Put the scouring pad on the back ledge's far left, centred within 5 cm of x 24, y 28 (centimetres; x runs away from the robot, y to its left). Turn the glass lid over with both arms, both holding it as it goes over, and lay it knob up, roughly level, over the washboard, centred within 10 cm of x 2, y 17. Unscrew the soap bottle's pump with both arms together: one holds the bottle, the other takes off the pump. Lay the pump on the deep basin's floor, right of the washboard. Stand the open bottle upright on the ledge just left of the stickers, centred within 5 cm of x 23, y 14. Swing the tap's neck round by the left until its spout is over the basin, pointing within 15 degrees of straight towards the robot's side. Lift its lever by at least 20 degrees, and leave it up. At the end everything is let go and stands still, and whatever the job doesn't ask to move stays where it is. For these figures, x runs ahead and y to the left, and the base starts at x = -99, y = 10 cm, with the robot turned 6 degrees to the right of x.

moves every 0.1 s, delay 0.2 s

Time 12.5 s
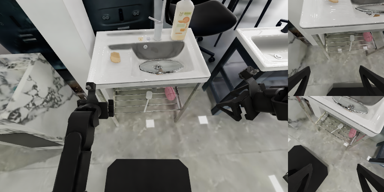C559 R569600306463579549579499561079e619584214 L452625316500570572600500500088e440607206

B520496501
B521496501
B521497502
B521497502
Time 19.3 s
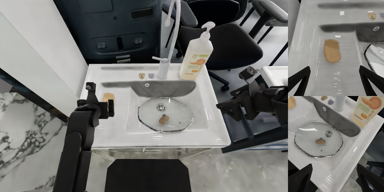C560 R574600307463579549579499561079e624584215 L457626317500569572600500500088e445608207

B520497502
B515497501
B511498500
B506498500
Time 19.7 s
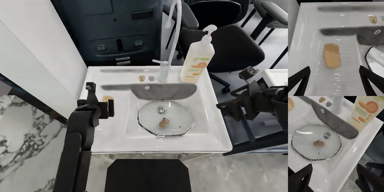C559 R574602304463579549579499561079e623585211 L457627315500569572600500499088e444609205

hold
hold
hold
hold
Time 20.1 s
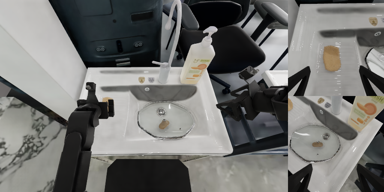C559 R570603309463579549579499561079e620587217 L453628320500569572600500500088e441611212

L499512504491497500500
L498525509481494501500
L498530517479493501500
L500534517478493500500
L498536511478493501500
L499534511479494501500
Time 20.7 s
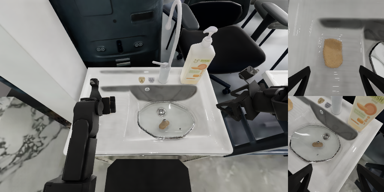C559 R570603309463579549579499561079e620587217 L452636323495585553600501508088e444612221

L498525509484496501500e498498531
L498519506489497501500e495497523
L498511501494499501500
L494507500497500502500
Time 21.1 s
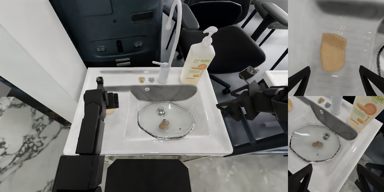C559 R570603309463579549579499561079e620587217 L453646327492595531599504515088e447613234

L494503501
L494503501
L494502501
L494502501
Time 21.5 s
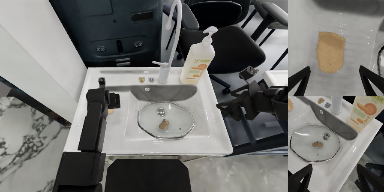C559 R570603309463579549579499561079e620587217 L454648326492596527599504515088e447613236

L494501501
L496500500
hold
hold
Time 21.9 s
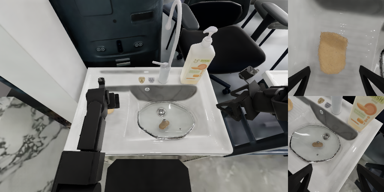C559 R570603309463579549579499561079e620587217 L453649327491596527599505515088e446613236

hold
L497510502
L495519503500501500500
L495523501
L495520500
L497515501499500499500
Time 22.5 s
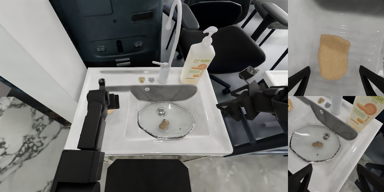C559 R570603309463579549579499561079e620587217 L451653328490596528599506514088e445613237

L497510501
L496508500
L497507501e493498503
L497507501e493498504
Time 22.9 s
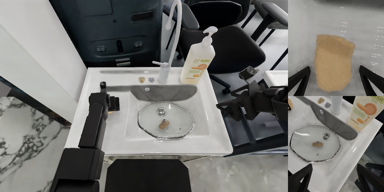C559 R570603309463579549579499561079e620587217 L451659328490596527599506513088e444612238

L496507501
L499509501
L499509499
L500500500500500500500 B500500500
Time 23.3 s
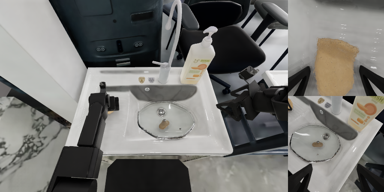C559 R570603309463579549579499561079e620587217 L450660329490596528599506514088e443612239

L500500500500500500500
L500495501
L500495498
L500497500501500500495
L500499500501500500495
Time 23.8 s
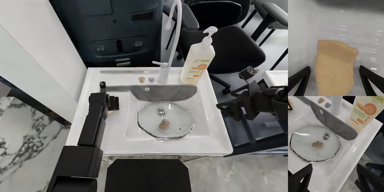C559 R570603309463579549579499561079e620587217 L450660330490596528599506514088e443612239

L500501500500500500490
L500502500500500500490
L500502500500500500493
L500502500
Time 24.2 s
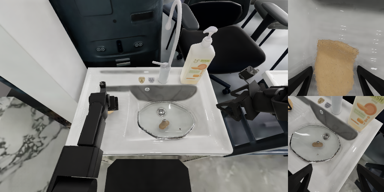C559 R570603309463579549579499561079e620587217 L450660330490595528599506514076e443612239

L500501500500500499490
L500501499500500499495
L500501499500500500490
L500501499500499500490
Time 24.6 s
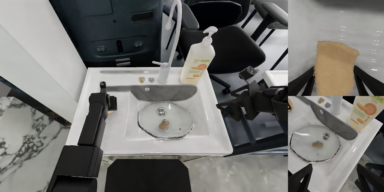C559 R570603309463579549579499561079e620587217 L450661330490595528599506513063e443612239

L500501499499500500490
L501500499499500499490
L500499500500499500495
L500500500500500500495
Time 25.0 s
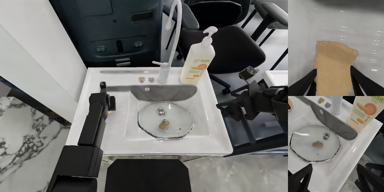C559 R570603309463579549579499561079e620587217 L450661330490595528599506513054e443612239

L501500500500500500495
L500500499500500500505
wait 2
L499482503
L497464507
L494455522504501500500
